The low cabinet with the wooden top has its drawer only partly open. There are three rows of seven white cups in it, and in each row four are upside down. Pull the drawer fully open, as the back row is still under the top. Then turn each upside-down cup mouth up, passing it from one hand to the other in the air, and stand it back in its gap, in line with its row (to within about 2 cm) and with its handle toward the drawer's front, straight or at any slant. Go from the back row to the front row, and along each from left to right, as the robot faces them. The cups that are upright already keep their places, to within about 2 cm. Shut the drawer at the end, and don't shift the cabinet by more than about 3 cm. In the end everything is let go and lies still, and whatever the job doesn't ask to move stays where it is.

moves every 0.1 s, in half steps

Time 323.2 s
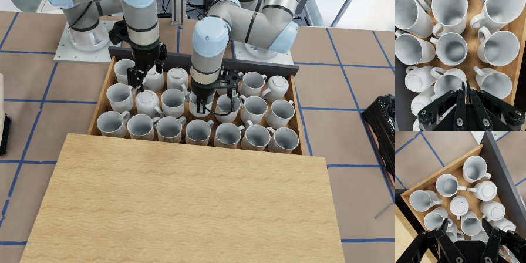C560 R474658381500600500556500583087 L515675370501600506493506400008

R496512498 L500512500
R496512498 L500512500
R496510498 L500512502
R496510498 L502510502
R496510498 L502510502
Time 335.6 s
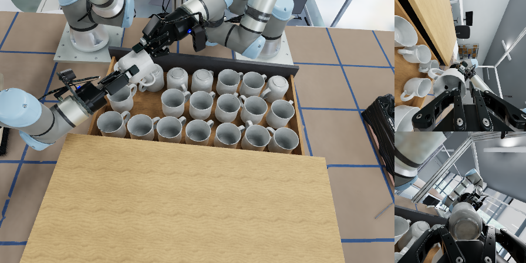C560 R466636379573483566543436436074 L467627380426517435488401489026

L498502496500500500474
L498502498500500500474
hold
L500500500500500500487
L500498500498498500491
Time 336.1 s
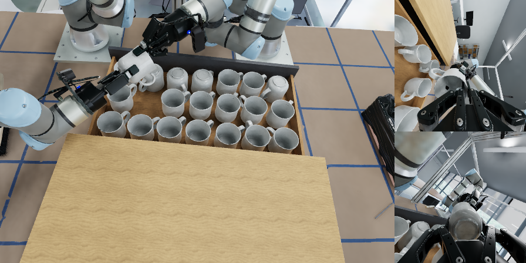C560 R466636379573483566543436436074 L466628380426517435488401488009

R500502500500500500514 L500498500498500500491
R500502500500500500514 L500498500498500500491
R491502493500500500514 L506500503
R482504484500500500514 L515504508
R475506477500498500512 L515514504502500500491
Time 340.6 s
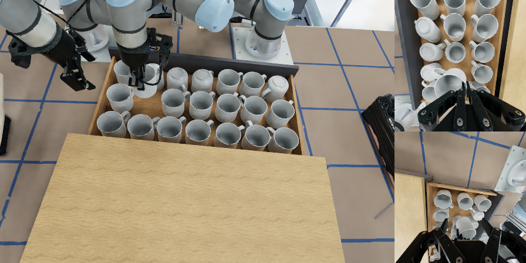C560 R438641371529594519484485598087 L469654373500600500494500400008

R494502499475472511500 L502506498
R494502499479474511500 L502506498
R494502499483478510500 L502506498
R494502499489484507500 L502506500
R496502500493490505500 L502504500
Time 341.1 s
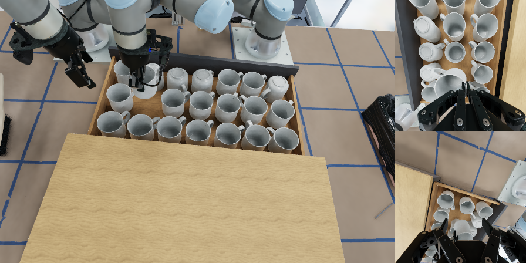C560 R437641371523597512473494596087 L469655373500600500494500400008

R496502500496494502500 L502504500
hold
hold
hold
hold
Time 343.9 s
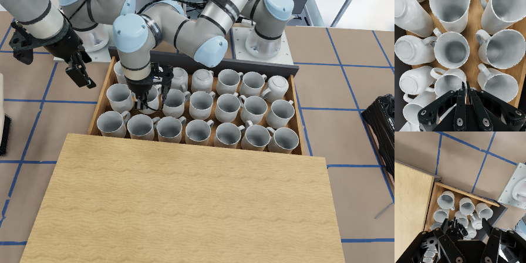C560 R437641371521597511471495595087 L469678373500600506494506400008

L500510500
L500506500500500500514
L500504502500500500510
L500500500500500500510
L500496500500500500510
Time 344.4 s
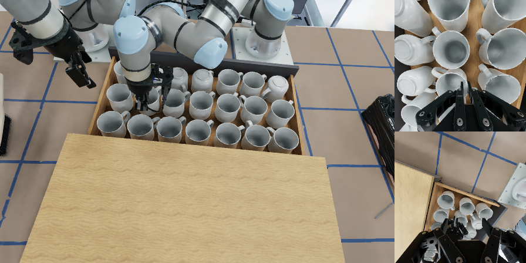C560 R437641371521597511471495595087 L469679373500600506494506400017

L500484500
L500472500
L498460500
L498450498
L498448498
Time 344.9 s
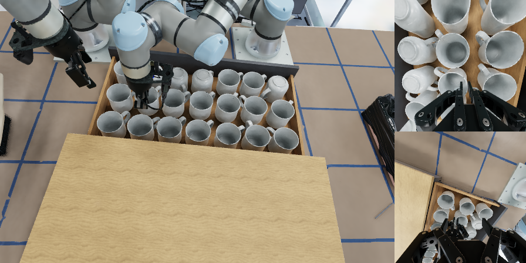C560 R437641371521597511471495595087 L469677374500600507494506400018

L498446500
L498444500
L498446500
L498446500500500500508
L498446500500500500508
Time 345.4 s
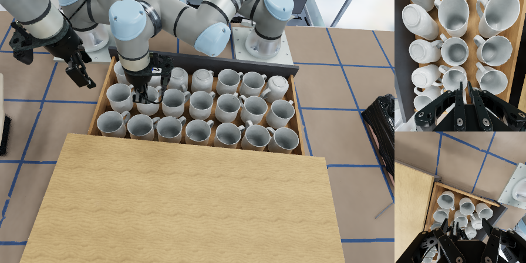C560 R437641371521597511471495595087 L469669374500600507494507400018

L498444498500500500508
L498444498500500500508
L498446498
L498458500
L498470500
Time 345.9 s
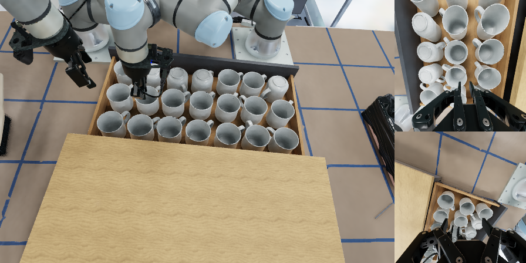C560 R437641371521597511471495595087 L469662373500600507494507400026

L498480500
L498486500
L500490500
L500492500
L500496500
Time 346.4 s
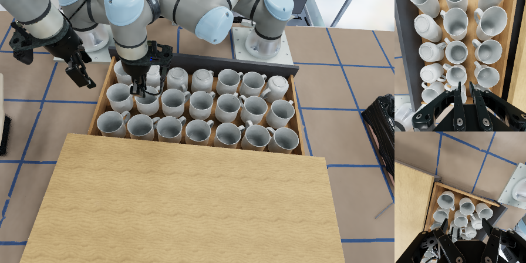C560 R437641371521597511471495595087 L469660373500600507494507400026

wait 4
L502502498
L509500495500494500500
L521498489502486500500
L536494482502476500500
L551490474504466500500
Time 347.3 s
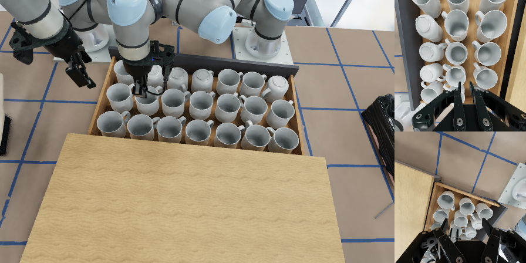C560 R437641371521597511471495595087 L471659372500600507499507400026

L567486468506454497500
L582482462506444497500
L598480458508434497500
L612476457510424497500
L624474455509414495500
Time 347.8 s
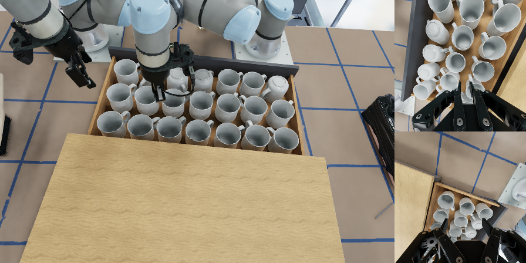C560 R437641371521597511471495595087 L483656366498600510528510405026

L636472456511406495500
L646470457513398494500
L657468462513390494500
L663468465515384494500
L670466472515378492500
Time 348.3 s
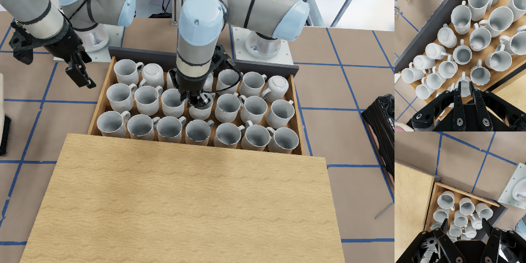C560 R437641371521597511471495595087 L505652360494599514574514434026

L675466480517374492500
L678466487519370492500
L679466495521366491500
L678466503521362491500
L677466512523360491500
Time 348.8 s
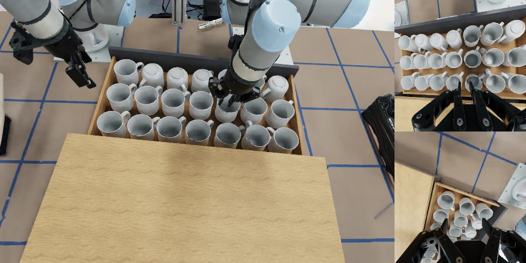C560 R437641371521597511471495595087 L532646357488598518599513497026

L673468520525358491500
L668468529527356493500
L663470535527356493500
L656470542529354493500
L648472547530356495500
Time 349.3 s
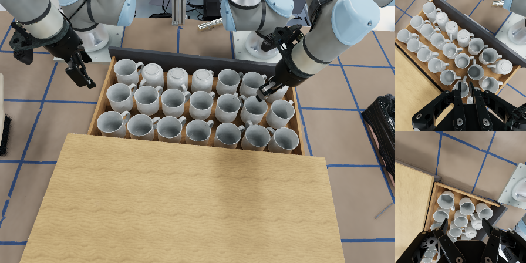C560 R437641371521597511471495595087 L557641361478596518574505567026

L641474552532358494500
L634476557532360496500
L624478560534362496500
L614478563534364498500
L604480564534368500500
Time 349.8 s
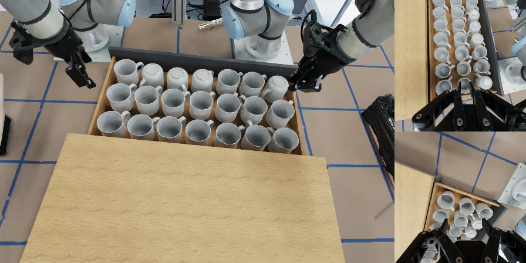C560 R437641371521597511471495595087 L577637369469594514510489599026

L596482563534374500500
L586484562532378502500
L578486561532384502500
L569488558531390504500
L561490555531398504500
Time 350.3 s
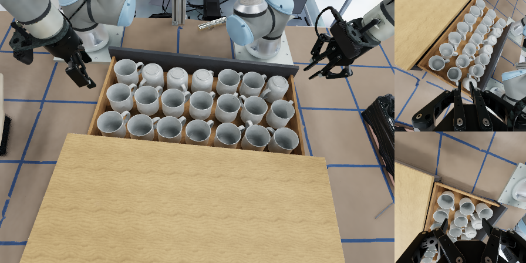C560 R437641371521597511471495595087 L590635378461592507451473583026

L554492552529404505500
L546492549527412505500
L539494544525422505500
L533494538521430506500
L528496533519440506500
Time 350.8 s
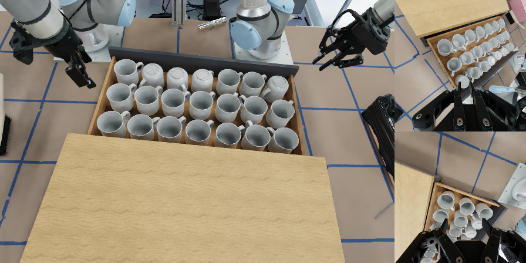C560 R437641371521597511471495595087 L597633385457590501421463549026

L521498528515450506500
L517498522513460505500
L512500517508472503500
L507500511506482501500
L503500506504490502500
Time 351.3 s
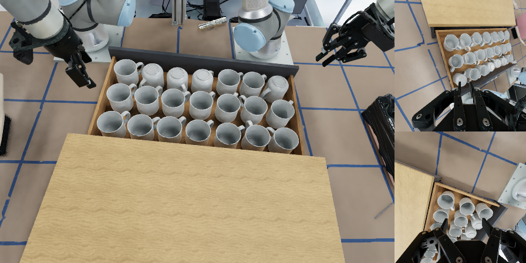C560 R437641371521597511471495595087 L600633388456590498414459531026

hold
hold
hold
hold
R507500495
R528498483500500502500
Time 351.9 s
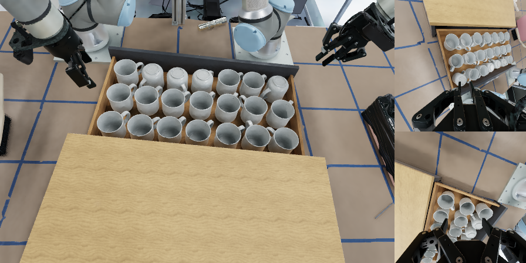C560 R437641371521597511471495595087 L600633388456590498414458529026

R560496465498498504500
R602494442499498506500
R652496426497496506500
R706502418497494508500
R763512421497494508500
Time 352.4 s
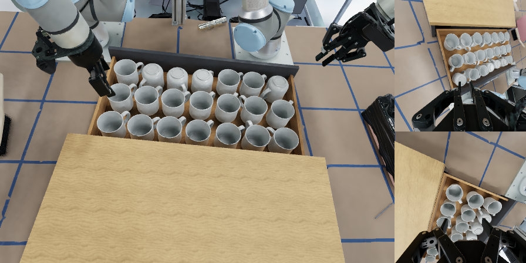C560 R454640363518598511469495595087 L600633388455589498414458529026

R719512442497496506500
R763522459497496506500
R804534485495494505500
R751532495494496503500
R799544525494496503500
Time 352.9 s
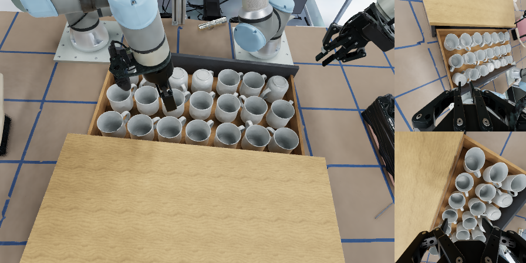C560 R493644357515598510467496594087 L600633388455590498414458529026

R725536528
R773550561496496500500
R708540554
R759556593496496500500
R698544577
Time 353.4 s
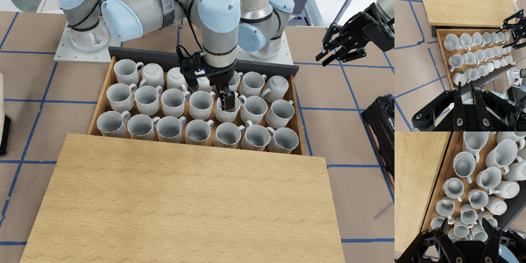C560 R530650364514599508465497594087 L600633388455590498414458529026

R741560617496496498500
R684548593
R717560632
R728570661498498496500
R683558636
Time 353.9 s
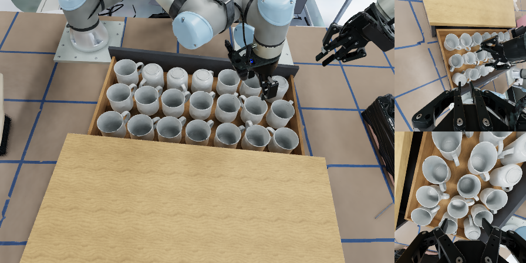C560 R559657379515599507464499593087 L600633388456590498414458529026

R678560648
R653556639500498498500
R623546619
R586534585
R552522552
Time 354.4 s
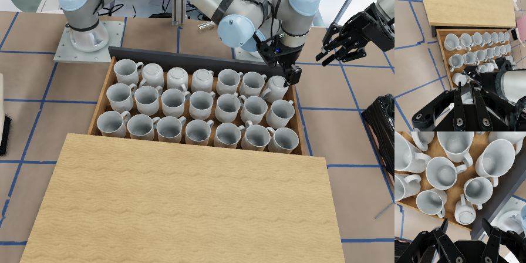C560 R582665400516599506463500593087 L600633388456590498414458529026

R529514527
R516508512
R509504505
R504502502
hold
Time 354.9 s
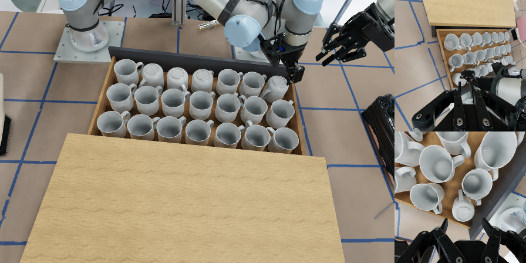C560 R586667403516599507463500593087 L600633388456590498414458529026

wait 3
R500512500
R502522500
R504534500
R504544502
R502548502
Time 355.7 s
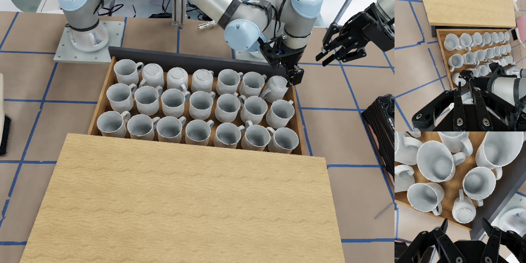C560 R587670403516599506463500593087 L600633388456590498414458529026

R502550502
R500552504
R500550504
R498550502
R498546502 L500500502
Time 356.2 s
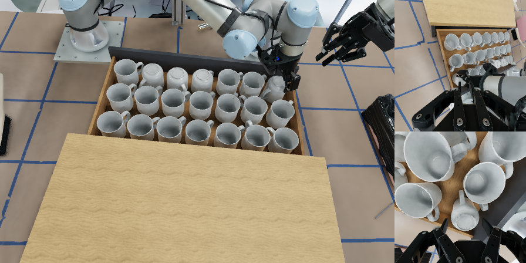C560 R587677403516599506463500593087 L600633388456590498414458529026

R498540502 L500500502500500502500
R498530502 L498500504499500510500
R498524502 L498500504500498516500
R498514502 L496498504499498522500
R498508502 L496498504499498528500
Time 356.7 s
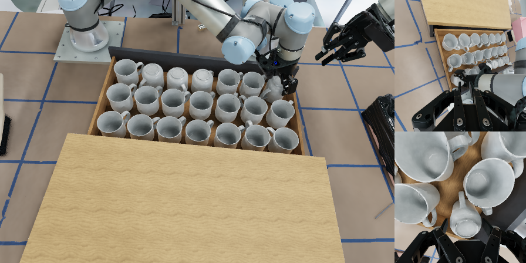C560 R587681403516599506463500593087 L600633389452588498416454529026

R498504502500500500460 L496498504500498530500
R498500502500500500460 L496498504500498532500
R498498502500500500460 L496498504500498532500
R500496502 L496496504500498534500
R500486500500500500460 L496496504500498534500
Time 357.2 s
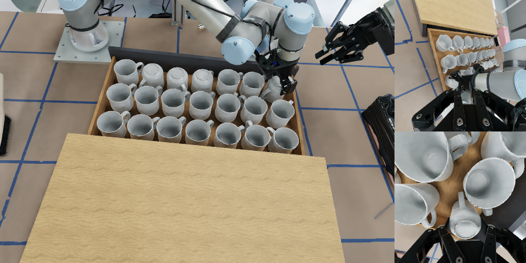C560 R587681403516599506463500593075 L599633390437578497425440528026

R500474500500500500460 L496496504500498534500
R500464502500500500460 L496496504500498534500
R500452500 L496496504500498534500
R500446500 L496498504500498534500
R500444500 L496498504500498534500
